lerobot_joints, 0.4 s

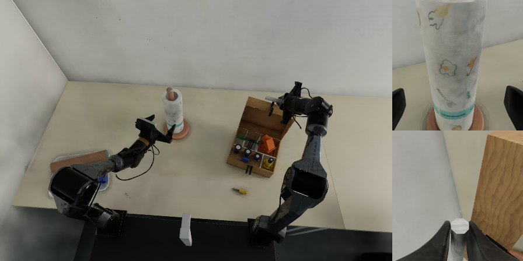R joints -17 102 -93 32 54 69, 472 -358 273, 64 22 -73, -76 23 -60, 16. L joints -25 91 -33 0 -37 0, 387 127 194, 88 -38 -29, -39 -92 0, 99. Camera -97 -41 1021, 48 2 -88, 6 -100 1
{"right_j1.pos": -16.7, "right_j2.pos": 102.1, "right_j3.pos": -93.3, "right_j4.pos": 32.3, "right_j5.pos": 54.4, "right_j6.pos": 69.0, "right_grip.pos": 16, "left_j1.pos": -24.6, "left_j2.pos": 91.0, "left_j3.pos": -32.7, "left_j4.pos": -0.4, "left_j5.pos": -36.9, "left_j6.pos": -0.4, "left_grip.pos": 99}

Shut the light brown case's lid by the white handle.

{"right_j1.pos": -17.1, "right_j2.pos": 91.6, "right_j3.pos": -81.4, "right_j4.pos": 32.6, "right_j5.pos": 55.2, "right_j6.pos": 68.2, "right_grip.pos": 0, "left_j1.pos": -24.6, "left_j2.pos": 91.0, "left_j3.pos": -32.7, "left_j4.pos": -0.4, "left_j5.pos": -36.9, "left_j6.pos": -0.4, "left_grip.pos": 100}
